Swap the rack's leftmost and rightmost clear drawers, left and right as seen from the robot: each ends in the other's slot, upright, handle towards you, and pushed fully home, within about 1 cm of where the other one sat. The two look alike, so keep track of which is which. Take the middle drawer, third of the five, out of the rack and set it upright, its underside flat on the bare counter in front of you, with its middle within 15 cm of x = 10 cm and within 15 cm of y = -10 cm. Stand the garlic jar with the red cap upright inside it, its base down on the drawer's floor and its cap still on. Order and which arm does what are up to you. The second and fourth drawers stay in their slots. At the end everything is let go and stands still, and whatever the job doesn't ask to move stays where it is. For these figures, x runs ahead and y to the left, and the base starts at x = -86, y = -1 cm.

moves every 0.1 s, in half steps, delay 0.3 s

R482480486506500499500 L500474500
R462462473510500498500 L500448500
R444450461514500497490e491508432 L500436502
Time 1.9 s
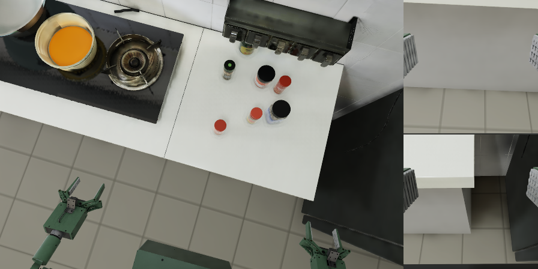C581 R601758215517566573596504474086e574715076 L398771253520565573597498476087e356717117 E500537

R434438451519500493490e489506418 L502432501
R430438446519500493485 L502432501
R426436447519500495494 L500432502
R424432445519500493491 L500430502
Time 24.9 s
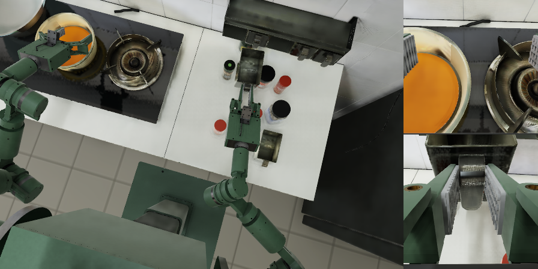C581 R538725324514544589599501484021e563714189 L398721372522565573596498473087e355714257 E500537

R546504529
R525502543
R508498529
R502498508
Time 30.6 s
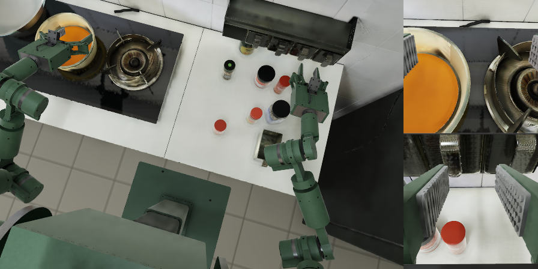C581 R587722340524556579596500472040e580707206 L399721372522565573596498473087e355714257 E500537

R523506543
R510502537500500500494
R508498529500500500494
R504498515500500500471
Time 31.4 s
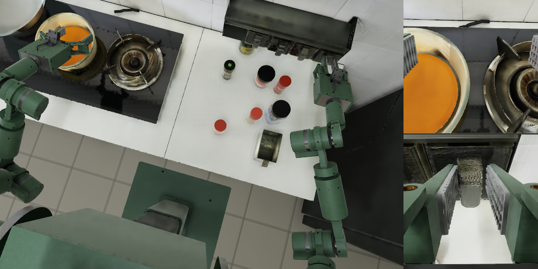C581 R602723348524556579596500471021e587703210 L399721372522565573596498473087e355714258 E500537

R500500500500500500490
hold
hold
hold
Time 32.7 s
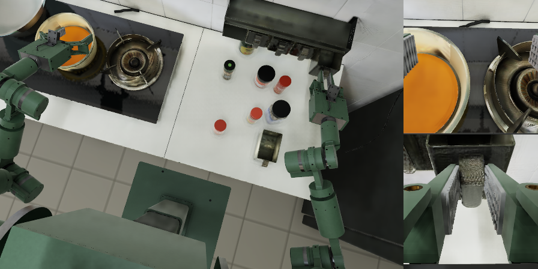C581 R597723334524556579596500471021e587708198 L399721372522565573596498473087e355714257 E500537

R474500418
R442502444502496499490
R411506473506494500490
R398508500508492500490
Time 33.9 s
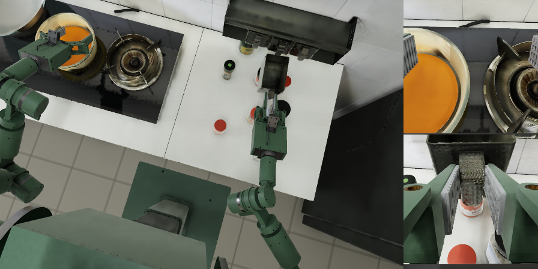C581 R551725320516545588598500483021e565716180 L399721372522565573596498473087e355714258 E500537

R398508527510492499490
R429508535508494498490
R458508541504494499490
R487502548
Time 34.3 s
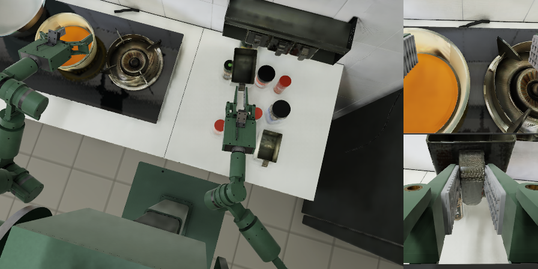C581 R525728327510537592599500490021e555716185 L399721372522565573596498473087e355714258 E500537

R509500552
R509498531
R502498508
hold
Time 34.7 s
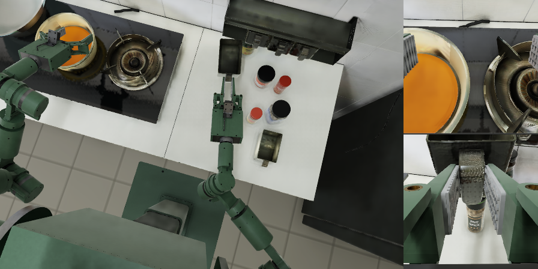C581 R521729335507536593600500492021e552715190 L399721372522565573596498473087e355714258 E500537

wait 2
R503498512
R507500525
R507502523
R507500517
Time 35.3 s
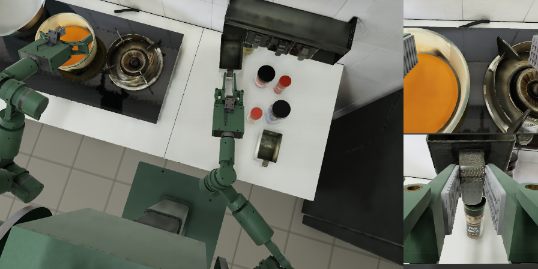C581 R521729338507536593600500492021e553714193 L399721372522565573596498473087e355714258 E500537

R507500510500502500490
R507502504499504498490
R499504504500510500490
R490504507500516500490
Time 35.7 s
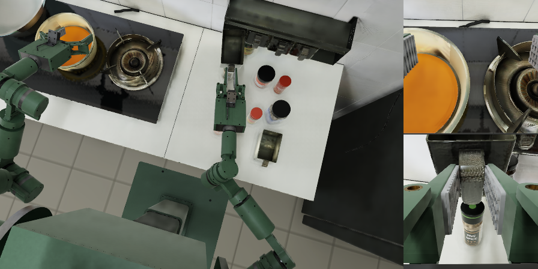C581 R523729342508536593600500492021e552714197 L399721372522565573596498473087e355714258 E500537

R480502510500518500490
R478500510498518501490
R478498510496516501490
R479494512495514504490
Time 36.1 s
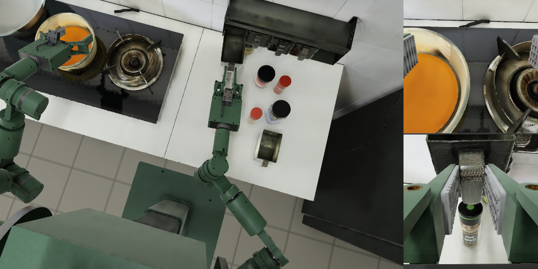C581 R522730344516536592599500483021e547712200 L399721372522565573596498473087e355714257 E500537

R491488511488508503490
R496482507485500504490
R501480510485500506490
R502478514485500506490
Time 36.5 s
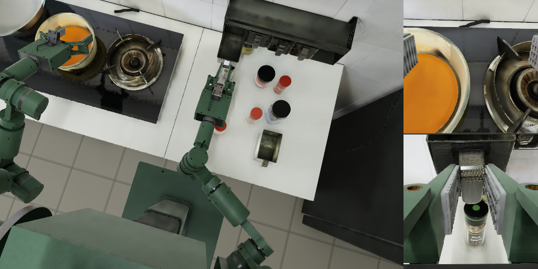C581 R518729346526541587596499471021e536707208 L399721372522565573596498473087e355714257 E500537

R504480520485500504490e504474549
R505482524487500504490e510470555
R504488515494500502490
R501494504
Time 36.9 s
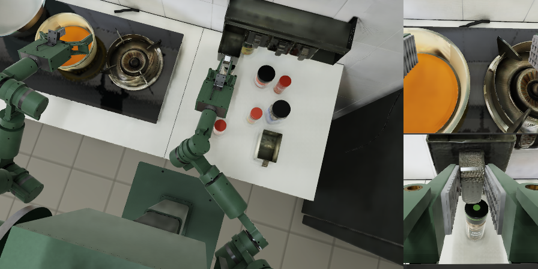C581 R519726349524553581596500471021e533703214 L399721372522565573596498473087e355714257 E500537

hold
hold
R504494515498500501490
R507490531496500501490
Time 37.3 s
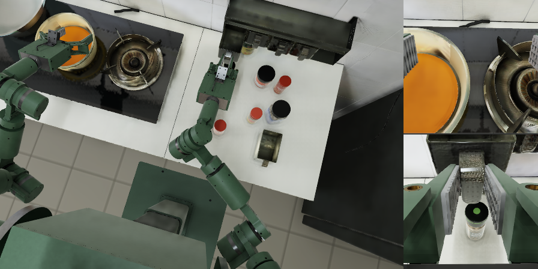C581 R520725351524555580596500471021e534700220 L399721372522565573596498473087e355714257 E500537

R509492539
R512496542496500501490
R515498546e524468547
R515496546e527470542
R516498543
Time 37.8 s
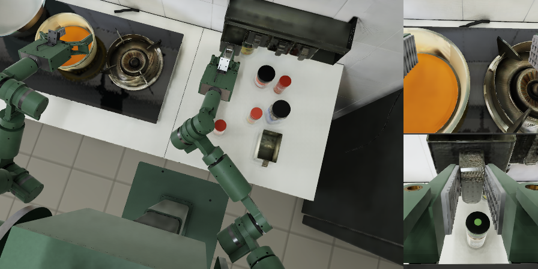C581 R521724357524557578596500471021e534696225 L399721372522565573596498473087e355714257 E500537

R512498540
R511498530
R508498521
R504498513500500500519
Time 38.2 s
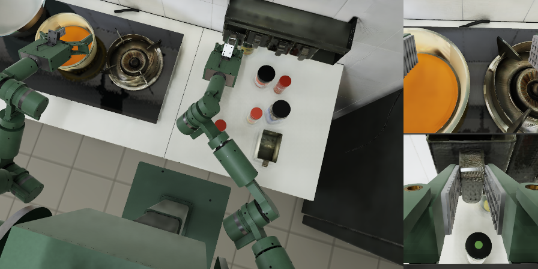C581 R524724368523558578596500471021e537690234 L399721372522565573596498473087e355714257 E500537

R502498508500500500519e515492510
R500500500500500500517
R500500500500500500506
R497504505
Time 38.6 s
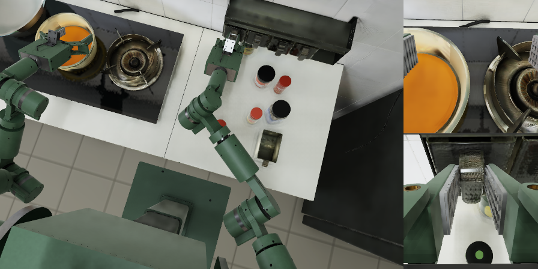C581 R525724370523558578596500471028e538688236 L399721372522565573596498473087e355714257 E500537

hold
hold
hold
R493498475
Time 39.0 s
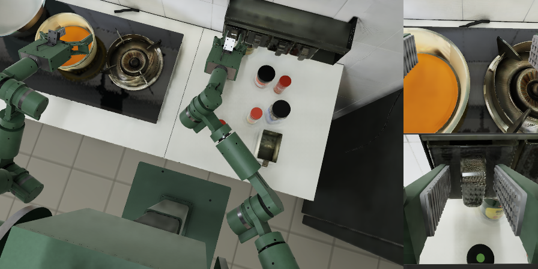C581 R525724370523558578596500471037e539687236 L399721372522565573596498473087e355714257 E500537

R485494448504500499500
R517494435506498498505
R551496429504498499505
R585502447
R604504464
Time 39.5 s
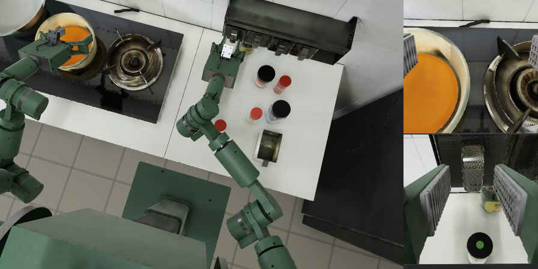C581 R524722363523557579596500472038e541692232 L399721372522565573596498473087e355714257 E500537

R612502468
R610500469
R591502491
R571506515
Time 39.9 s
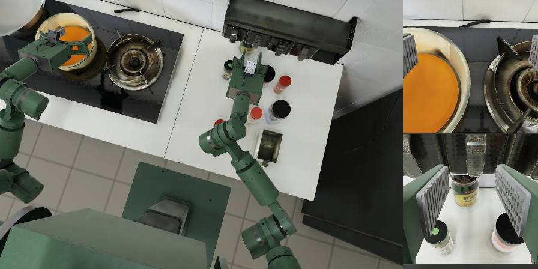C581 R545722352523556580596500472040e554703221 L399721372522565573596498473087e355714257 E500537

R545506533
R523504543
R512502536500502500494
R510500526500502500494
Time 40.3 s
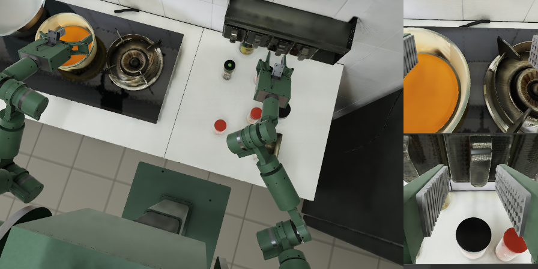C581 R560723353523556580596500472040e563705218 L399721372522565573596498473087e355714257 E500537

R504498515500500500471
R501498504500500500476
R500500500500500500486
R500500500500500500490
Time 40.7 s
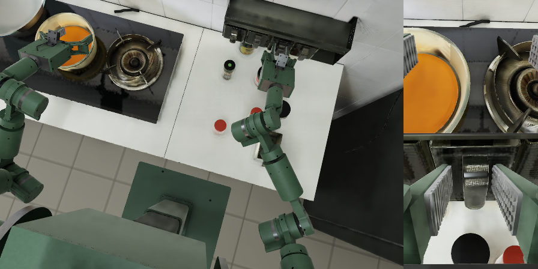C581 R563723360524556580596500471024e564702223 L399721372522565573596498473087e355714257 E500537

R500498500500500500490
R500500500500500500490
R495500481
R489500462
R487502456
R487502456
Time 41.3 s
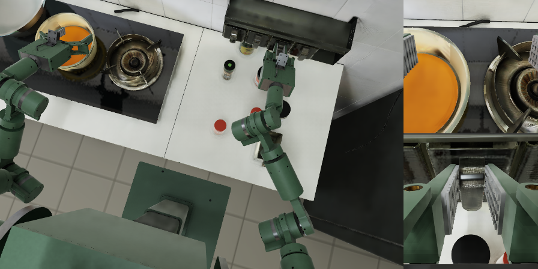C581 R562723358524556580596500471021e564702222 L399721372522565573596498473087e355714257 E500537

R485502448
R483500440
R479500435
R478500429
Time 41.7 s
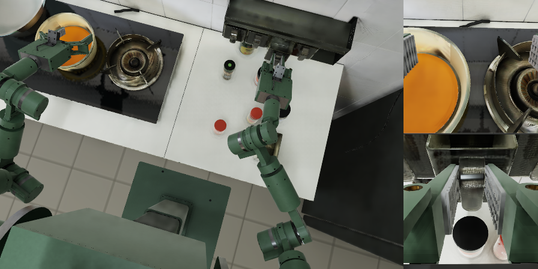C581 R559723348524556580596500471021e563707214 L399721372522565573596498473087e355714257 E500537

R476498424
R478500421
R521504419506494498490
R561508416512488497490
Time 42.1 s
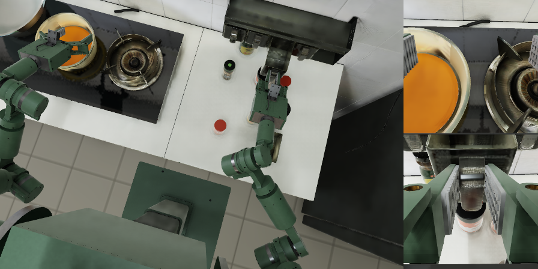C581 R555723332524556580596500471021e564712202 L399721372522565573596498473087e355714257 E500537

R604516427513486496490
R626522446515484496490
R635522449517484495490e605450350
R630526451515484496490e579440367
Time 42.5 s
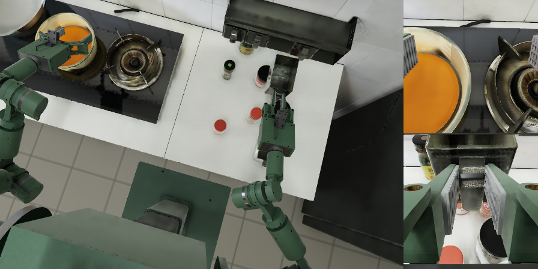C581 R562723318519550585598501478021e572714183 L398721372522565573596498473087e355714257 E500537

R604520477509490495490
R574514504505494496490
R542502532
R527500544
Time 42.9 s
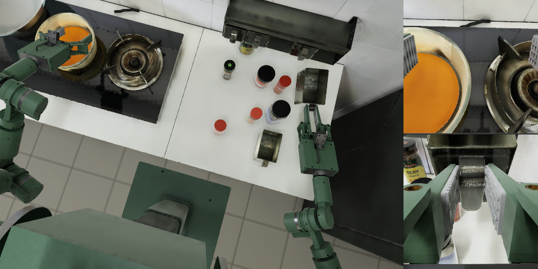C581 R589727309509538592600501490021e592705156 L399721372522565573596498473087e355714257 E500537

R510496528
R502496508
hold
hold
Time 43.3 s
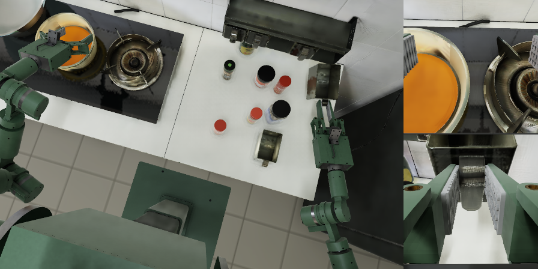C581 R598728315507536593600500493021e599702158 L399721372522565573596498473087e355714258 E500537

R503500512
R507500525
R507500525
R507500517
R507500509500502500490
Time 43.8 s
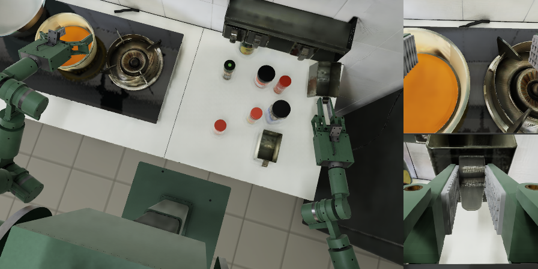C581 R598728317507536593600500493021e599702160 L399721372522565573596498473087e355714258 E500537

R507502504500504500490
R497502505500510500490
R490502507500516500490
R482502509501518502490
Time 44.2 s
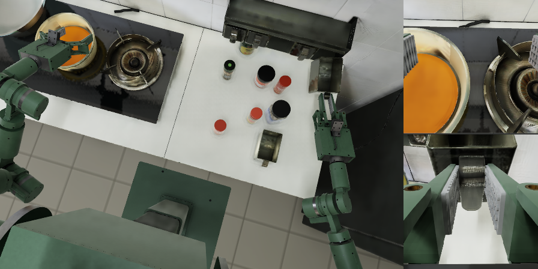C581 R600729320508536593600500492021e598704163 L399721372522565573596498473087e355714258 E500537

R477502513499520502490
R479500512497516503490
R480498512495514504490
R488490510488508503490
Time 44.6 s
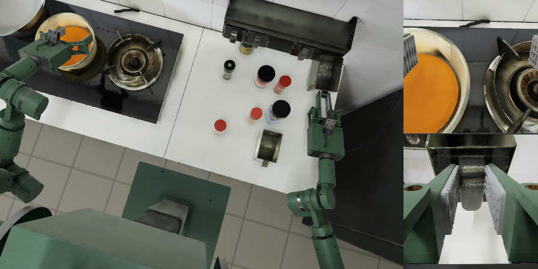C581 R597729321519536591598499479021e588710167 L399721372522565573596498473087e355714258 E500537

R495484510485502504490
R499480513485500504490
R502478514485498506490
R504478522487498504490
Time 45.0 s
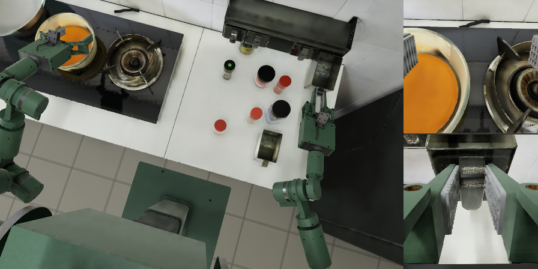C581 R594728324526545586596500471021e582712178 L399721372522565573596498473087e355714258 E500537

R507482525487500504490
R504488515494500502490
R502494506
hold
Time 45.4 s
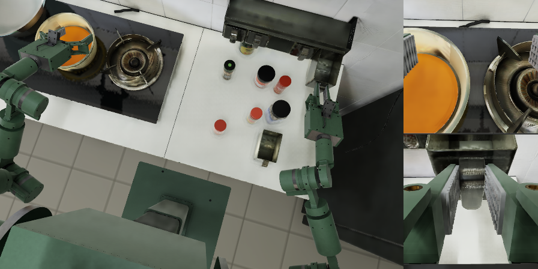C581 R595725327524555580596500472021e586710189 L399721372522565573596498473087e355714258 E500537

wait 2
R502494516498500501490
R506490529
R511492538496500501490
R513496544
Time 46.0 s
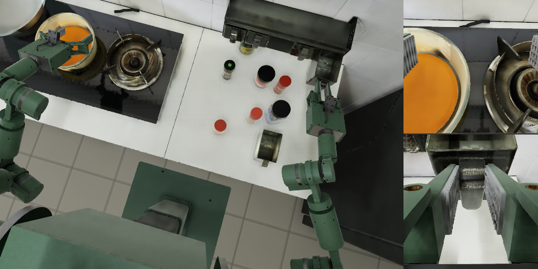C581 R596724329524556579596500472021e587709193 L399721372522565573596498473087e355714258 E500537

R513496546
R513498544
R514498542
R512500540
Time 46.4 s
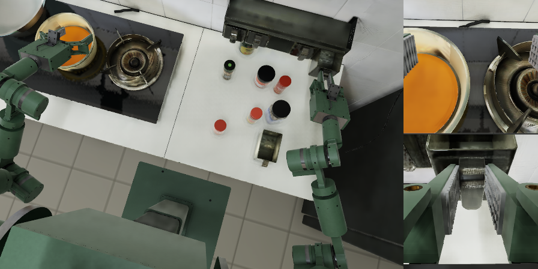C581 R598723337523558578596500472021e588706202 L399721372522565573596498473087e355714258 E500537

R509500531
R506498521
R504498513500500500519
R502500508500500500519
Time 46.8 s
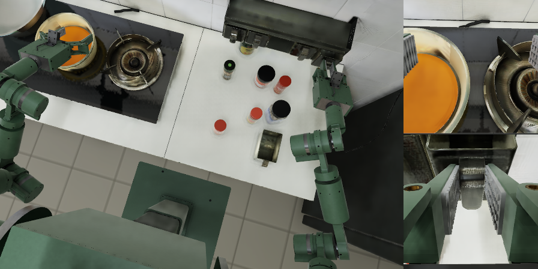C581 R601723347523558578596500471021e588703209 L399721372522565573596498473087e355714258 E500537

R501500502500500500517
R500500500500500500505
hold
hold
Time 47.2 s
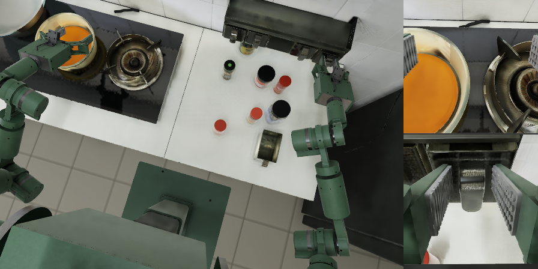C581 R601723349523558578596500471037e588702211 L399721372522565573596498473087e355714258 E500537

R491500476498500501505
R482496451498500501505
R453506438494502502510
R429518433487506506508
R413524444484508509510
